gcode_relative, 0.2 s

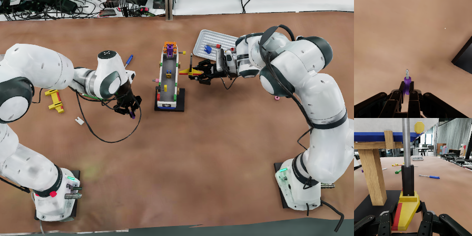R 511 -93 89, 7 96 -25, 100 -7 0, 48. L 297 202 87, -23 -12 -97, 41 -91 2, 12. Camera -271 20 1221, 43 -2 -90, -4 -100 0

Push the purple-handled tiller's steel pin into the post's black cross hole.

T1 G91 G1 X0.0 Y0.0 Z0.0 A0.0 B0.0 C0.0 S8.2
T2 G91 G1 X8.5 Y-6.0 Z15.6 A-0.2 B-0.1 C-8.4 S0.0
